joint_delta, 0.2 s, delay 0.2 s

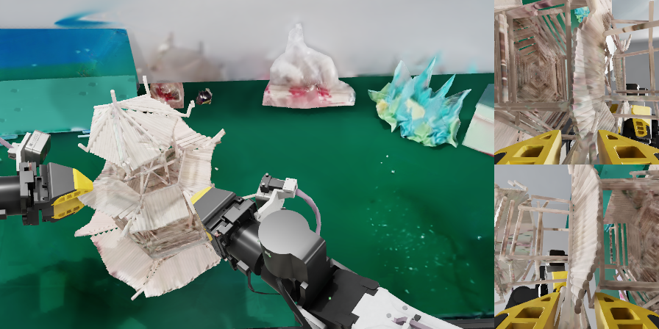R joints 51 93 62 23 4 88, 328 84 276, 67 73 -15, -7 -14 -99, 22. L joints 19 104 92 -82 70 10, 363 270 258, 30 -89 -35, 1 -36 93, 23. Camera 0 -5 858, 57 4 -82, 2 -100 -3

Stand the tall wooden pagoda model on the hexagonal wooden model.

R503514490504509495495 L499508480507510500495
